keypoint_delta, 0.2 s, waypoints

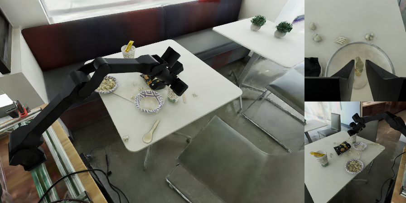R 141 509 568, 58 72 38, 55 0 -84, 16. Camera 622, 2 75 66, 100 -3 0

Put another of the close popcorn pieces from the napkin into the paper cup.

R484483491494499507501499500
